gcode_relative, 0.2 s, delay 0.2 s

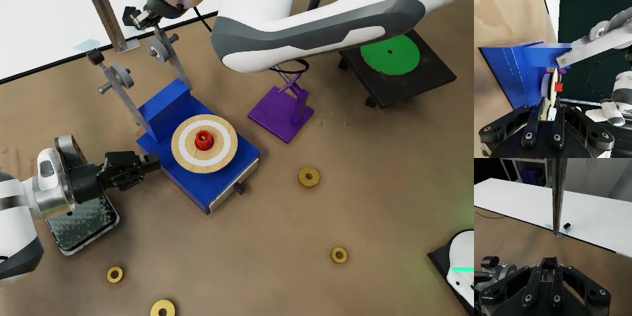R 695 -66 314, 59 23 -77, 37 -93 0, 23. L 485 44 139, -3 -99 -12, 2 -13 99, 30. Camera 136 4 788, 39 -18 -90, -42 -91 0

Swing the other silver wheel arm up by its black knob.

T1 G91 G1 X0.0 Y0.0 Z0.0 A0.0 B0.0 C0.0 S0.1
T2 G91 G1 X-0.2 Y-0.4 Z-6.0 A-3.5 B-0.7 C1.7 S29.7
